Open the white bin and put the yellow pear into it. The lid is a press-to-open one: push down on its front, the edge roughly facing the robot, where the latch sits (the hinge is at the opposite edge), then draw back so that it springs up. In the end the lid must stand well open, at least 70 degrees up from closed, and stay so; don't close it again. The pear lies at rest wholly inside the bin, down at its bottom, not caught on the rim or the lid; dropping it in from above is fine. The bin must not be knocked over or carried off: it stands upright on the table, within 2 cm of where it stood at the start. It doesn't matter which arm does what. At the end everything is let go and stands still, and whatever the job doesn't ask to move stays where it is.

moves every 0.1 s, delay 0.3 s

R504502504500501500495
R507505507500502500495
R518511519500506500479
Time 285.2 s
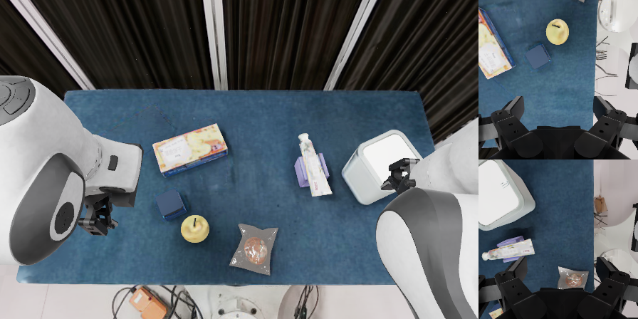C568 R568644281501600501495501400085e560562162 L441647287498600498496498400085e436562170

R528518529499509500484
R542529543498514500460
R553536554497517500473
R560541562496518500460
R563543565495519500465
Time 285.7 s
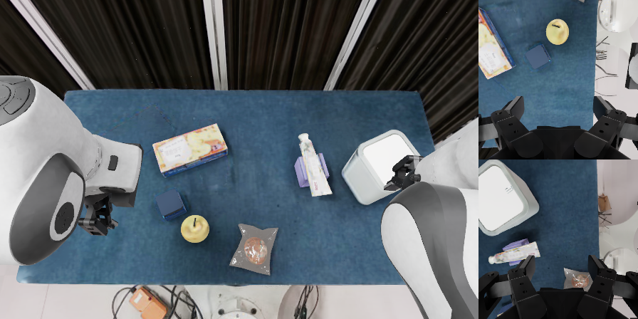C568 R571646285500600504489504401065e560561166 L441647287498600498496498400085e436562170

R558544561495516499462
R551543556496514499476
R538541544497509499485
R528538533498505499500
R517529522498503500500
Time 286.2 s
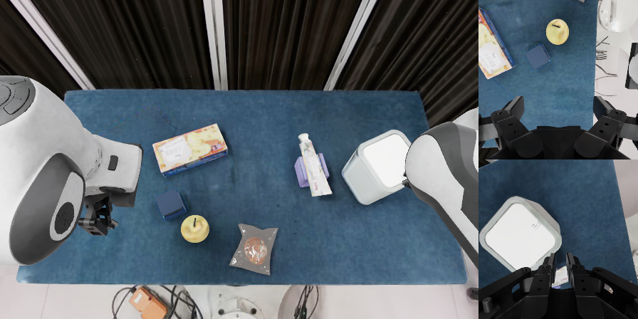C568 R590659304499600502468502405008e563554193 L441647287498600498496498400085e436562170

R511521514
R506511509
R504505506
R503502504
R502502503
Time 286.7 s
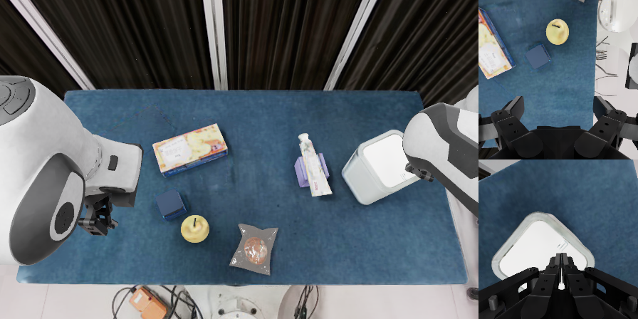C568 R599671314500600499463499407001e567555212 L441647287498600498496498400085e436562170

R502502503
R502503502
R501503502
R500503502
R500503503
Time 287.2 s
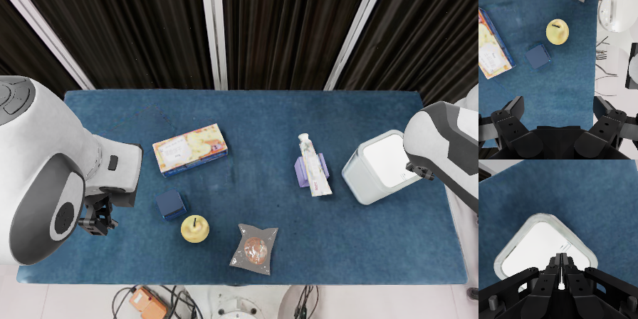C568 R600671315501600499462499407001e567556213 L441647287498600498496498400085e436562170

R500503503
R500503502
R500502502
R500502502
R500501502
R500501502
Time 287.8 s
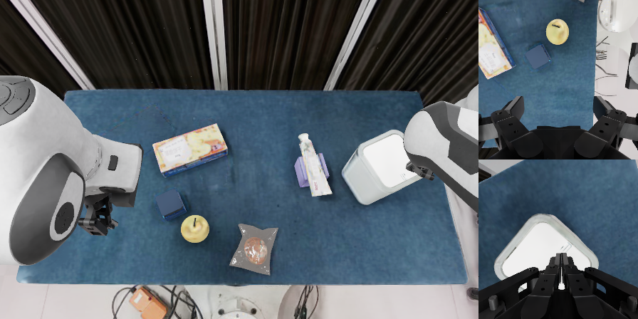C568 R600671315500600499462499408001e567556213 L441647287498600498496498400085e436562170

R500502502
R500502502
R500502502
R500502502
R500502502
R500501501
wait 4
R500504500
R500508500
R500517499
R500525499
R500526498
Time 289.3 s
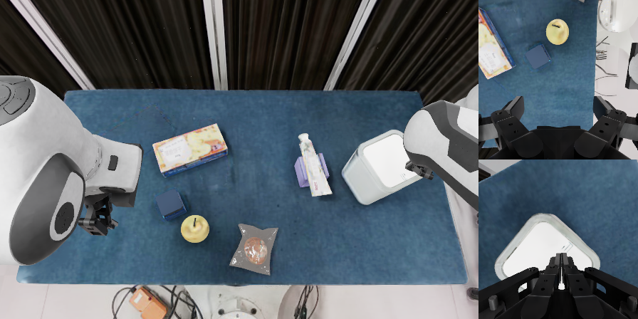C568 R600672316500600499461499408001e568556214 L441647287498600498496498400085e436562170

R499525496
R499520496
R499516496
R498510496
R498509496
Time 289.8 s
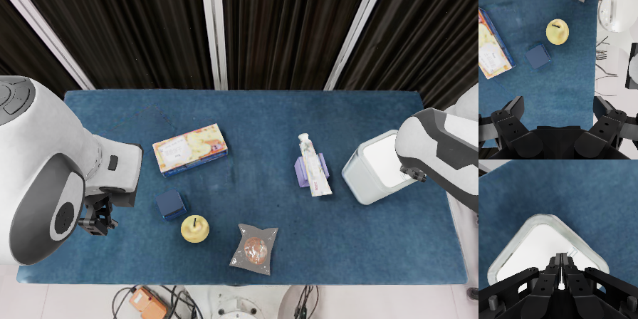C568 R600679316500600499461499408001e568557219 L441647287498600498496498400085e436562170

R498509496
R498509496
R498509496
R498509496
R498509496
R498509496
